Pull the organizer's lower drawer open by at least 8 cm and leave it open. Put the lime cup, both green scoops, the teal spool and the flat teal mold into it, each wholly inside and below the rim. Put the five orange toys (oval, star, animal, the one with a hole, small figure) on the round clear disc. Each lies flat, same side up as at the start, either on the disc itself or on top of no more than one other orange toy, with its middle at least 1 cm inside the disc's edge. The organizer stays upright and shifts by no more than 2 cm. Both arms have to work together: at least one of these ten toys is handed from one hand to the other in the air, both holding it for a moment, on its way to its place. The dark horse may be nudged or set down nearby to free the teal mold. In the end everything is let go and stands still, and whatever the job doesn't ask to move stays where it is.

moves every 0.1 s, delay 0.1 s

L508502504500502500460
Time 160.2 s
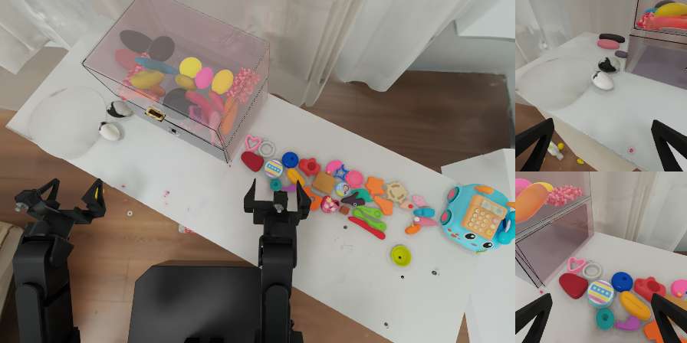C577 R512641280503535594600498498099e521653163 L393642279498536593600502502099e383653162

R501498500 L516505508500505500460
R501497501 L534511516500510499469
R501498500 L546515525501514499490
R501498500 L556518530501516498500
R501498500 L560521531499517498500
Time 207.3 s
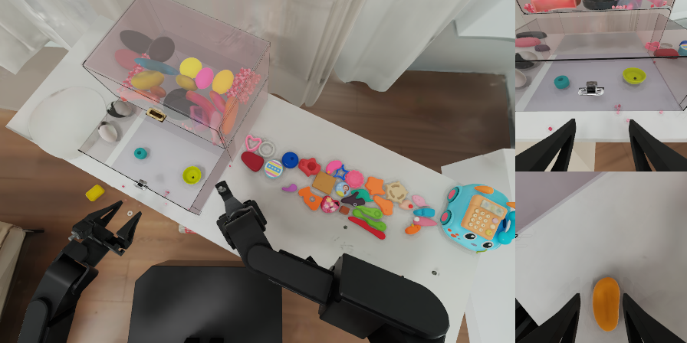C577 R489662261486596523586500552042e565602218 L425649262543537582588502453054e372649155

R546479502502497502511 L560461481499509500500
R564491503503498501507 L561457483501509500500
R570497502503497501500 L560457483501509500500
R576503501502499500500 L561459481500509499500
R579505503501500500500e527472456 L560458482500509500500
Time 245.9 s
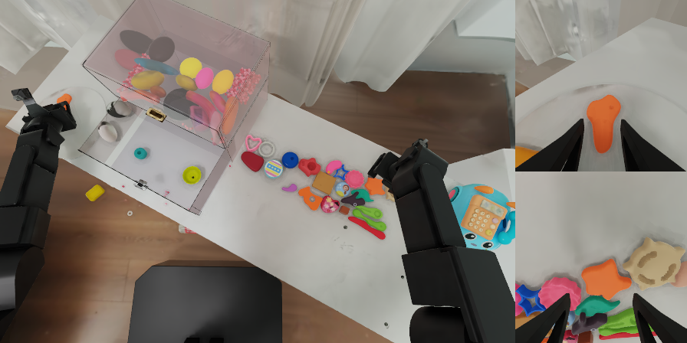C577 R585661284500600500581500442062e577586213 L351665341475547585596500528037e367624225

R505494499500477499500 L493483496
R506494499500477499500 L494479492
R509494497500478499500 L496473482
R512494497500480499500 L496466474501500502500
R512493498500479499500 L500460465503506502500
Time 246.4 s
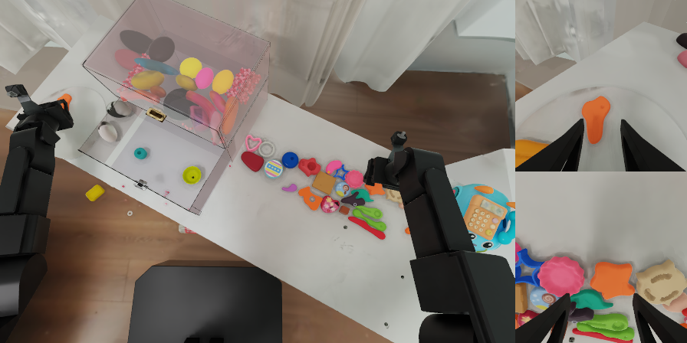C577 R583661284499600499599501484062e578583211 L355658338477549584596500527037e366627220

R512492499501479499500 L502457459504511502500
R512492499501479499500 L500458455504517501500
R513492498500479499500 L499461454504521502500
R513492498500479499500 L495463454503521503500
R511492500501479499500 L494465453502522503500
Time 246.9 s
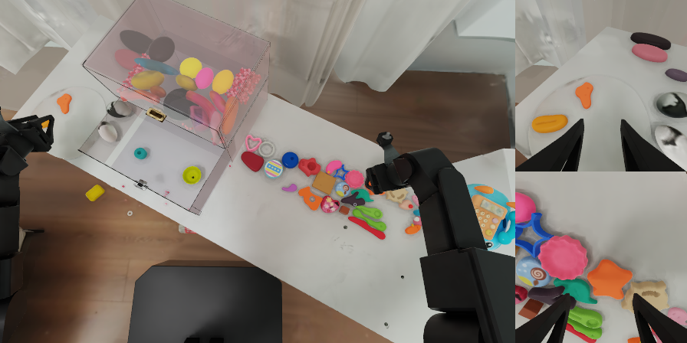C577 R584660283499600498596501529062e578581213 L361643318503548588600498498037e353632200

R508493501501478499500 L495469456502520503500
R507493502501478499500 L493472459502518503500
R503494504501478500500 L495481470501513502500
R502494504500478500500 L492487479501508503500
R503494504500478500500 L495493489501504501500
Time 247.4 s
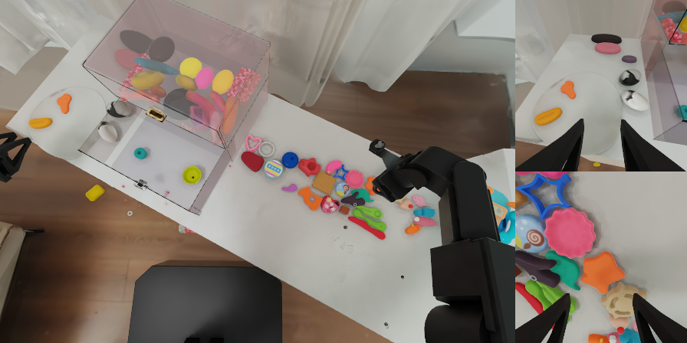C577 R586659282500600499574501567062e576578216 L363632301531547583594499466037e339626186

R503493504501478500500 L494497493
R503492504501478500500 L494498496
R502492504501477500500 L495498496
R499494506501478500500 L494498497
R496495505500478500500 L494498497
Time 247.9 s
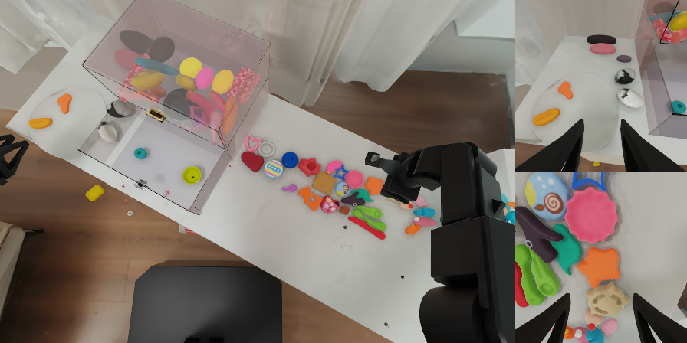C577 R589658282501600499540500592062e572573223 L363631299533547582593499463037e337625185

R494502504500482500500 L495499497
R493507504500486500500 L497499498
R495510502500491500500
R496508502500496500500
R497504501
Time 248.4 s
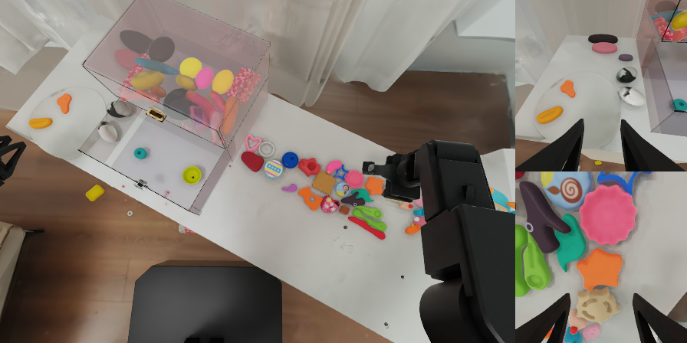C577 R588661283501600499518500598062e569571227 L362631299532547582593500464037e337625184

R497502500
hold
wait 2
R498503500
R497506500
R497508499
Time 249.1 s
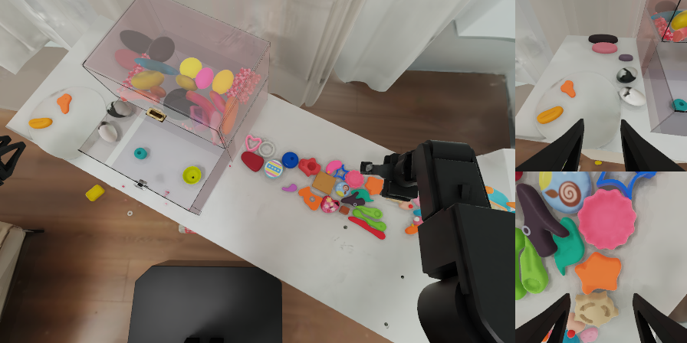C577 R588662283501600499517501598062e568572227 L362630299532547582593500464037e337625184

R495508501
R495507502
R495508502
R497508500
R498508500
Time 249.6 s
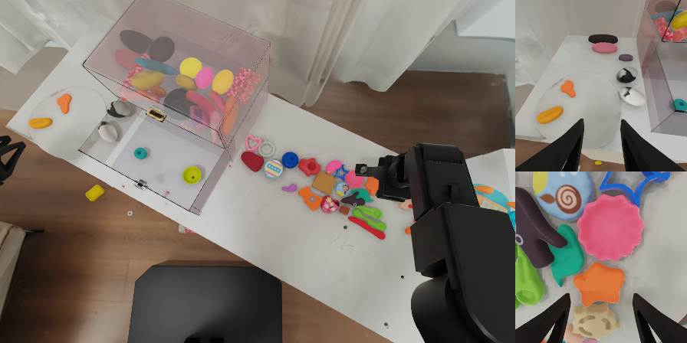C577 R586666283501600499516501599062e567574228 L362630299532547582593500464037e337625184

R498507501
R498507501
R499508500
R500507500
R501506500
